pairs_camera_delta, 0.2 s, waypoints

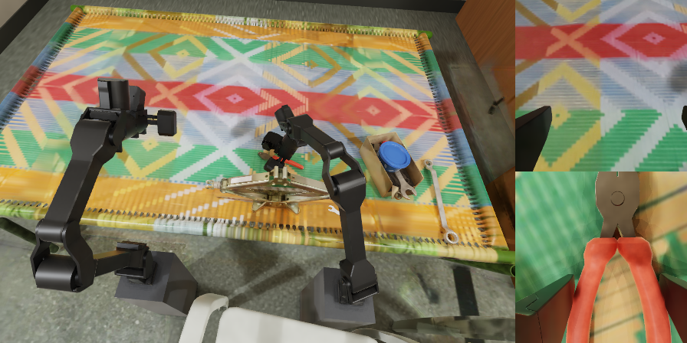R 77 -32 1044, -22 43 87, 51 -71 48, 52. L -293 -149 773, 5 -33 94, 100 9 -2, 86. Camera 885, 2 -53 -85

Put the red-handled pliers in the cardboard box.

R: position x=+2 y=-2 z=-5 rotation rx=+0.0 ry=+0.1 rz=+0.1 grip=-41 | L: position x=+0 y=+0 z=+0
